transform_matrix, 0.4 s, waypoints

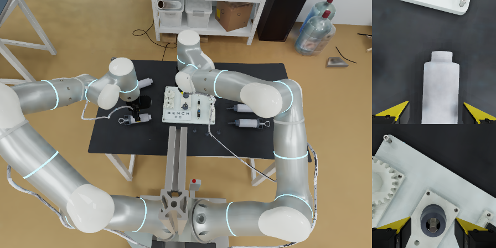R 679 23 66, 0 0 -100, 51 -86 0, 48. L 507 282 47, 1 0 -100, -98 -22 -1, 60. Camera -95 20 1034, 49 0 -87, 4 -100 3
right matrix: 0.862 0.507 -0.004 0.679 0.507 -0.862 0.003 0.023 -0.002 -0.005 -1.000 0.066; gripper: 0.048
left matrix: 0.215 -0.976 0.012 0.507 -0.977 -0.215 0.000 0.282 0.002 -0.012 -1.000 0.047; gripper: 0.060

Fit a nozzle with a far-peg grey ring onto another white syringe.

right matrix: 0.866 0.501 -0.006 0.679 0.501 -0.866 0.000 0.022 -0.005 -0.003 -1.000 0.049; gripper: 0.020
left matrix: 0.206 -0.978 0.002 0.503 -0.978 -0.206 0.003 0.282 -0.002 -0.003 -1.000 0.020; gripper: 0.028
